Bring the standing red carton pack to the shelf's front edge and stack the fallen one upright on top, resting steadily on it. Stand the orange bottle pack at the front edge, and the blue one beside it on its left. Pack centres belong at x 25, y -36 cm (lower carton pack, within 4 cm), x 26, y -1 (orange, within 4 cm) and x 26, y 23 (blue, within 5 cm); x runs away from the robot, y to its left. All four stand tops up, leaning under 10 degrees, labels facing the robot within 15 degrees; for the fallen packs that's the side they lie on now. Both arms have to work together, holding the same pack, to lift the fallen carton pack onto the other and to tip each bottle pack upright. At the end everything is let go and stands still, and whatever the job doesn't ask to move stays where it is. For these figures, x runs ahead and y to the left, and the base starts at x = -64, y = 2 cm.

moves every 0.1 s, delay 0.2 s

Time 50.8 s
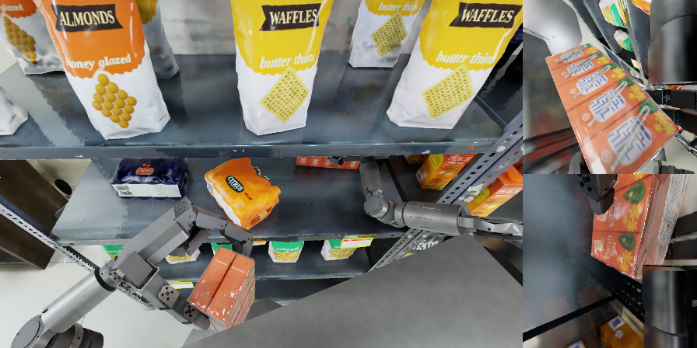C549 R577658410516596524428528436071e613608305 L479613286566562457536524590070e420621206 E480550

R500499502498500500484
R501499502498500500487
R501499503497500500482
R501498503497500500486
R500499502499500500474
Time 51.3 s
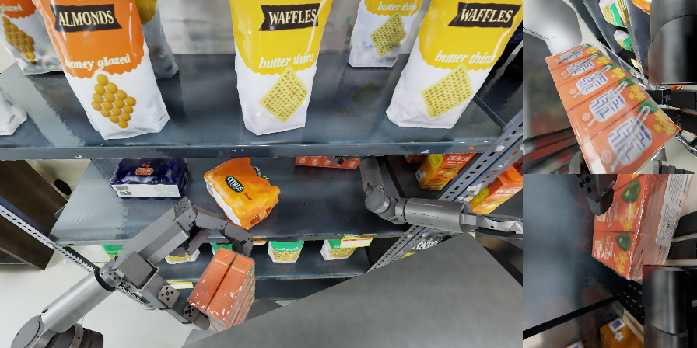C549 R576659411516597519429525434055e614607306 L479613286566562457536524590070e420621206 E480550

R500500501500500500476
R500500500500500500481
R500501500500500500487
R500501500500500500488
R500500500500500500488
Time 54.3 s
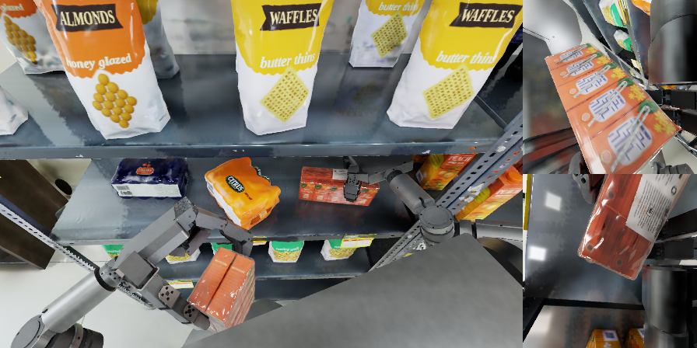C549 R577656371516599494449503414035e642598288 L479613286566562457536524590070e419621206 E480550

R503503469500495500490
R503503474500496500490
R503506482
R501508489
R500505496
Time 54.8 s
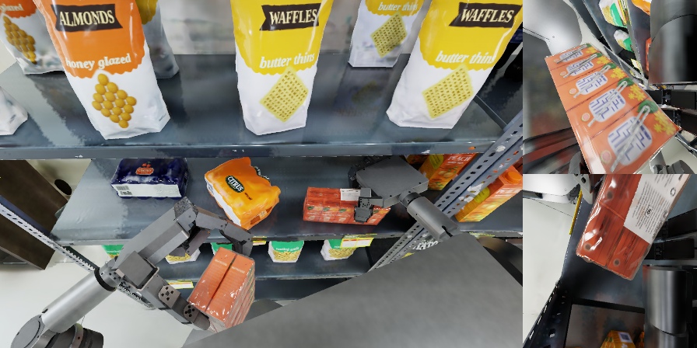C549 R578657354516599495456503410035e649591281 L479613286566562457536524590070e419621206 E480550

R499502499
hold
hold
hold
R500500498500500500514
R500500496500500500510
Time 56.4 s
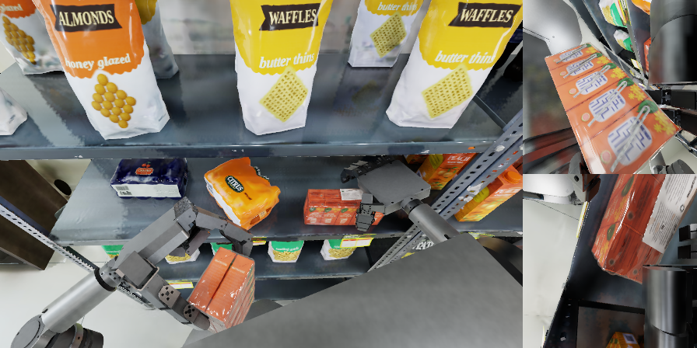C549 R578658352516599496456503410136e650591280 L479613286566562457536524590070e419621206 E480550

hold
R499489497505500500500
R499479494511500499500
R488470493511500499500
R476464492510500499500
R463469490502496503500
R457477489495492505500
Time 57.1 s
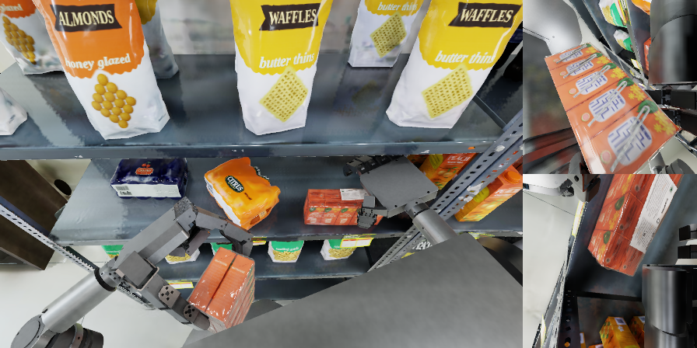C549 R575648349519598510456517412136e649592278 L479613286566562457536524590070e419621206 E480550

R457484484489486506500
R458490479485481508500
R463492478483480508494
R464491478483481508494
R465492478483482508495
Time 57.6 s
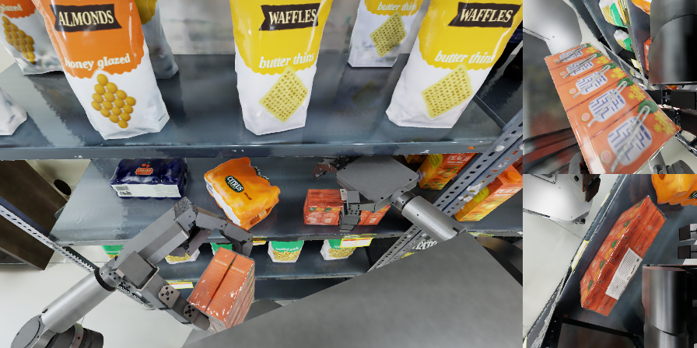C549 R553639340507600495478497403134e647594282 L479613286566562457536524590070e420621206 E480550

R465493478482482508500
R467494478481483508500
R468495478481484508500
R470496478480485508493
R472497477479486509493
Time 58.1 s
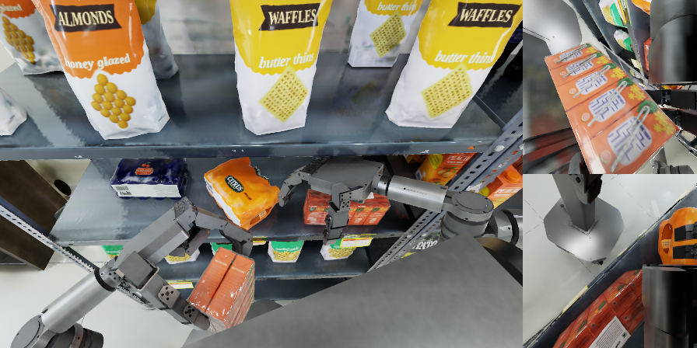C549 R534635327498592460514461409129e646590293 L478613286566562457536524590070e420621206 E480550

R476499476478487509493
R478501474478489509495
R484504473477492510493
R489507471476494511495
R500512473477498513493
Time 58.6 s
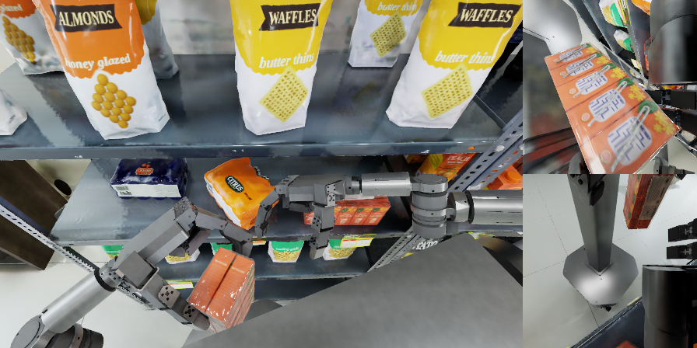C549 R521635313498568427542435437117e638592302 L478613286566562457536524590070e420621206 E480550

R508514473479501514495
R516517477483505513494
R519516481486507513495
R519514486490507510500
R517512489494507508500
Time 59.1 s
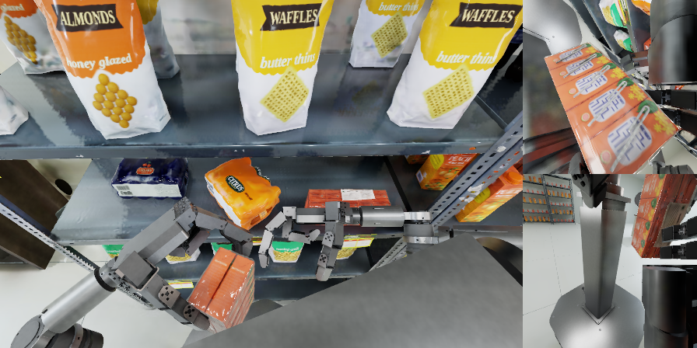C549 R524640300484535408561430463106e635603290 L478613286566562457536524590070e420621206 E480550

R513508493496505506500
R509506495496504504500
R505503498498502502500
R501501499
hold
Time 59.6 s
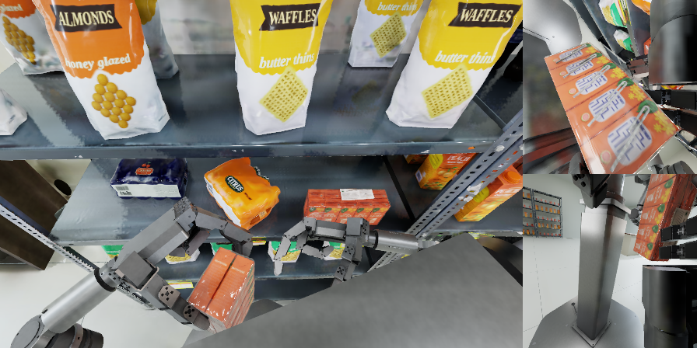C549 R531645296472524407565434463105e636607280 L478613286566561457536524590070e420621206 E481550

hold
E600500
E600500
E558500
E514500
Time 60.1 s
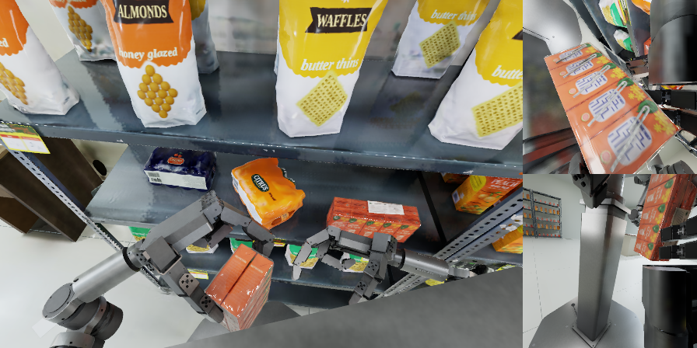C550 R543645288459523412560434454105e644608257 L489614286559561448548524584070e420621215 E490550

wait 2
B498497494
B497493488
B496489483
B496486481
B496484479
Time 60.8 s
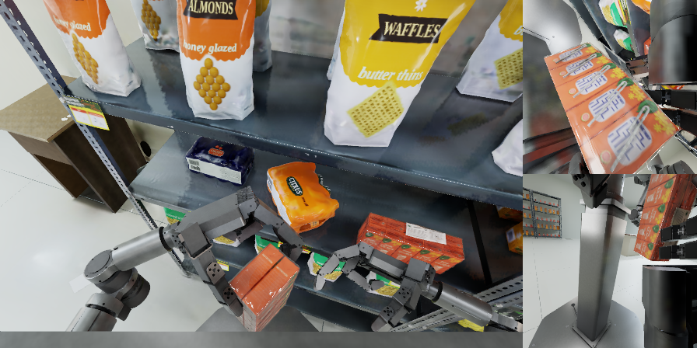C550 R553646280442523422549434443105e647608229 L501614289547561437564524572070e418622234 E500550

B496483479
B497483478
B497483478
B497483478
B497483478
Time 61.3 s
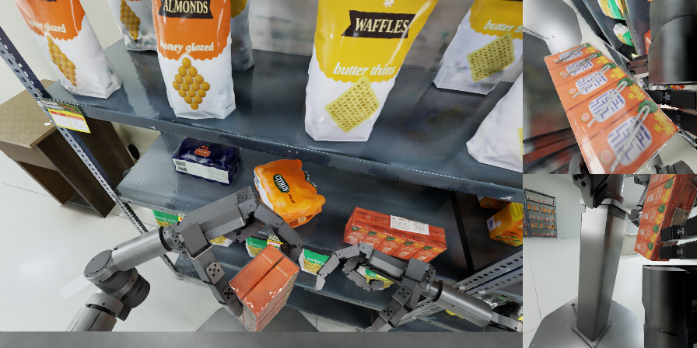C549 R555645281442523422549434443105e648607230 L503613289548561437564524573070e420621234 E500550

B497483478
B498482478
B498482478
B498482478
B498482478
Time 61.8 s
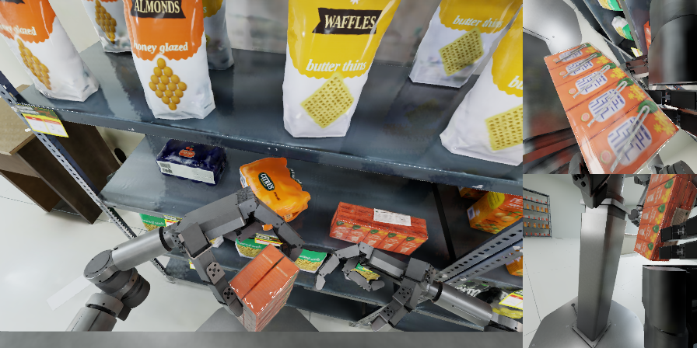C550 R554646279441523423549434443105e647608228 L501614288547561437565524572070e418622234 E500550

B497483478
B497483478
B497483478
B497483478
B497483478
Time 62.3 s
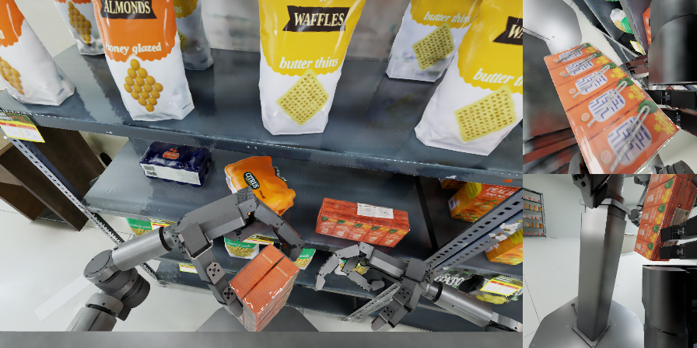C549 R551648285442523422550434444105e645610235 L498616294548561437564524573070e416624238 E500550

B497483478
B497483478
B497483478
B497483478
B497483478
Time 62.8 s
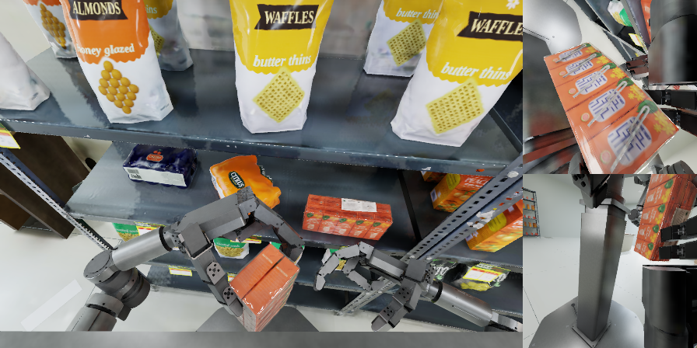C549 R551643278441523423549434443105e644606226 L499612287547561437565524572070e416619233 E500550

B497483478
B496483478
B496483478
B496483478
B495483478
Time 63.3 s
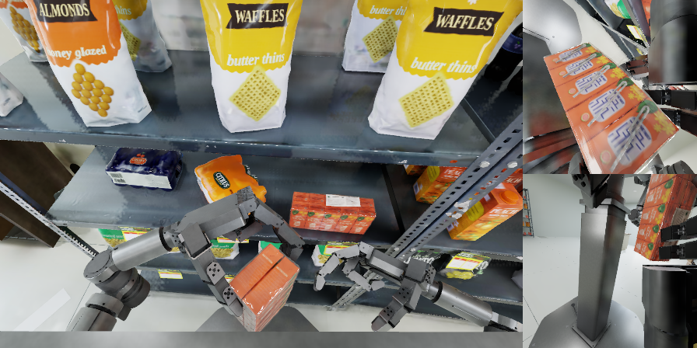C549 R553643282442523422549434443105e646606231 L501612291547561437564524572070e418619236 E500550

B495483478
B495483478
B495483478
B495483478
B495483478
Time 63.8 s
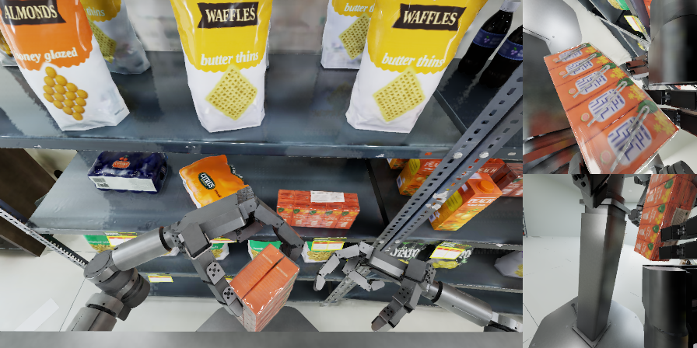C549 R552645281442523422549434443105e645607230 L499614290547561437565524572070e416621235 E500550

B495483478
B495483478
B495483478
B495483478
B495483478
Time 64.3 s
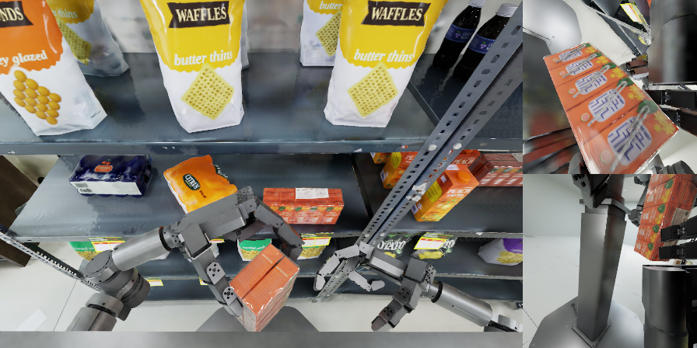C549 R552647282442523422549434443105e645610231 L500616290547561437565524572070e417623235 E500550

B495483478
B495483478
B495483478
B495483478
B495483478
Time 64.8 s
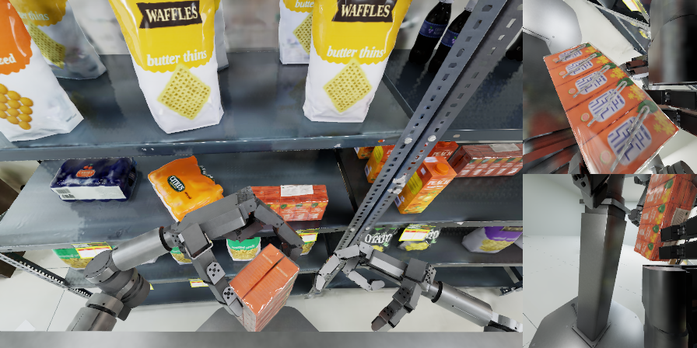C549 R549643283442523422549434443105e642605232 L496611291548561437564524573070e414619236 E500550

B495483478
B495483479
B495482478
B495482478
B495482478
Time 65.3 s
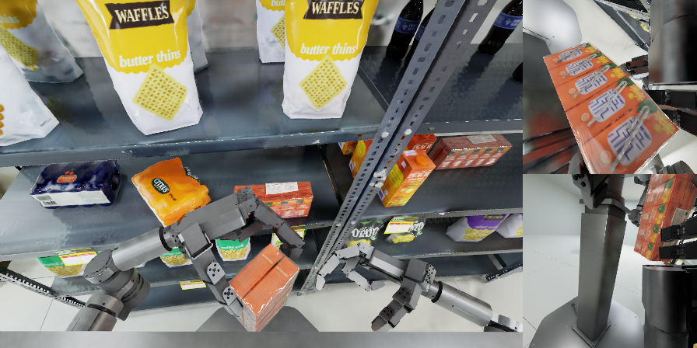C550 R551646280441523422549434443105e644609229 L498615289547561437565524572070e415622234 E500550

B496487484
B497491490
B498495494
hold
hold
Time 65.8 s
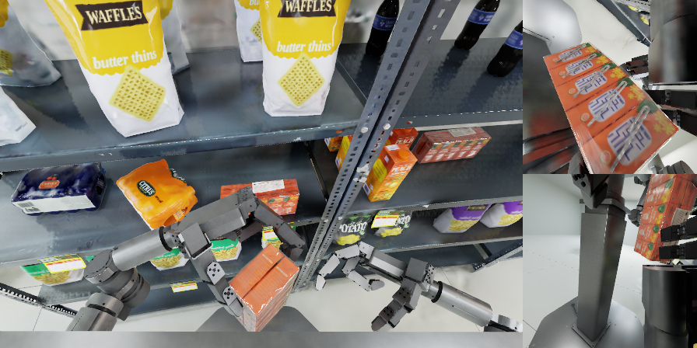C549 R551647284442523422549434443105e644609234 L498615292548561437564524573070e416623237 E500550

hold
hold
R491495505501500503500 L498497500
R481489511502499506500 L497493501
R470482517502499510500 L496490502500499500490
R463478521502499512500 L495487502501498501490
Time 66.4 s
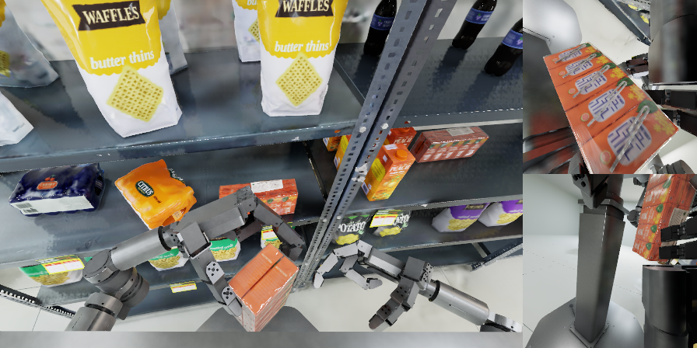C549 R548646285442523422551436443105e642611235 L498614292548561437564525573070e415623237 E500550

R460476522503498512500 L494486502501498501490
R459476523503498512500 L494486502500498500490
R461477522503499512500 L495486502
R463477521503499512500 L495487502501498500490e492503503
R468481518502498510500 L496489502e492503502
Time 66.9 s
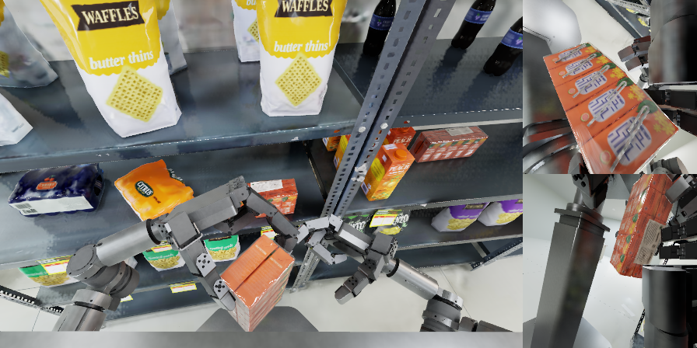C549 R529634297440514422565451442105e626619247 L495607293549562438562525574070e414623237 E500550

R472484515502498508500 L496491501
R480489511501499506500 L497493501
R485491508501500504500 L498496501500499500490
R492496504 L499498501
R498499501
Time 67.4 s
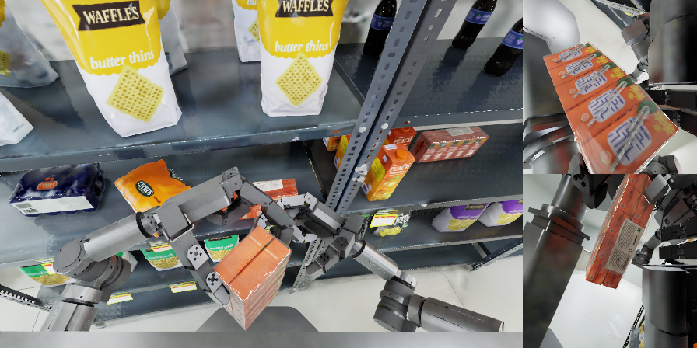C549 R515626304440506421573463442105e609621257 L493602294550562440561524576070e412624238 E500550

hold
hold
hold
R493500491
R486499482502500499500
R483498478
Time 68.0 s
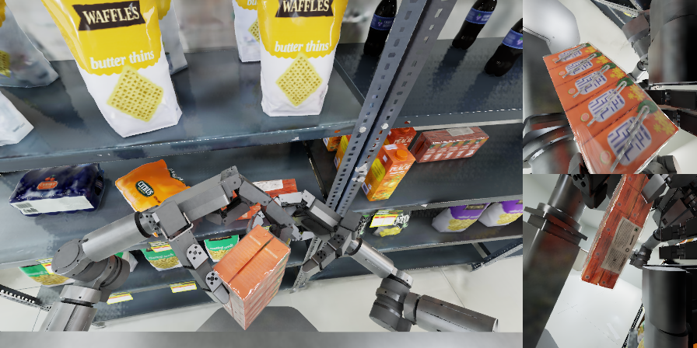C549 R513625305439506421573464441105e607621257 L493601294551562440561524576070e412624238 E500550

R483499479501501500500
R485500481
R486500482
R488500484
R489500486
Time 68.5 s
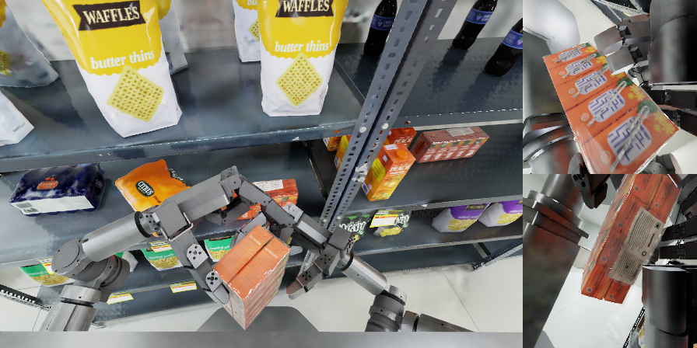C549 R505625294439509421572465440105e605623250 L493601294551562440561524576070e412624238 E500550

R491500494500500500476
R492500500500500500476
R493500503500500500471
R494500504500500500478
R494500505500500500470
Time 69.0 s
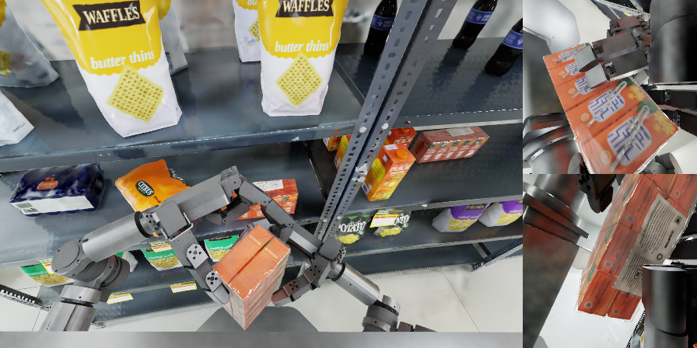C549 R500624290439509421572465440075e602624247 L493601294550562440561524576070e412624238 E500550

R494500505500500500476
R496500503500500500469
R499501501500500500475
R500501500501500500478
R500501500501500499478
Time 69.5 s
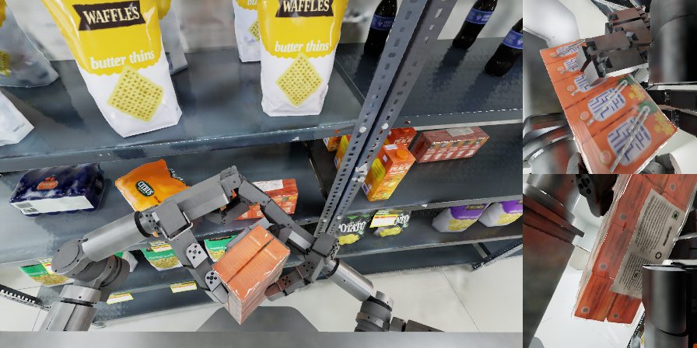C549 R497624292440508421573465441050e599624249 L493601294551562440560524576070e412624238 E500550

R500501500500500499478
hold
hold
hold
hold
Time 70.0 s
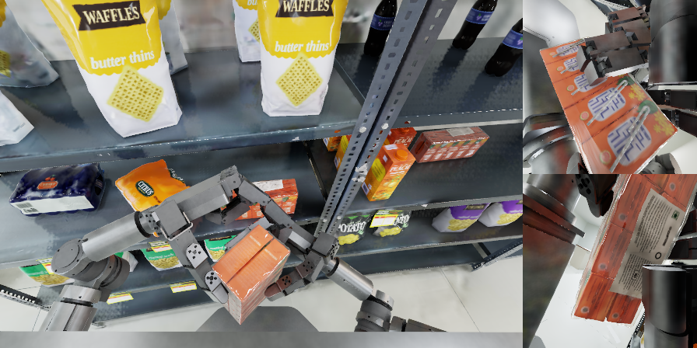C549 R497624292440508421573465441049e600624250 L493601294551562440560524576070e412624238 E500550

R497498502503500497490 L495498499503499497490
R495496504506499493490 L490496498506498493490
R492492506510498489490 L483494496509498489490
R490488506513498487490 L478493495511498487490
R488487508514498485490 L476493496512498485490
R488486509515498484490 L475494496513498484490
R489485508515499485490 L476494496513499485490
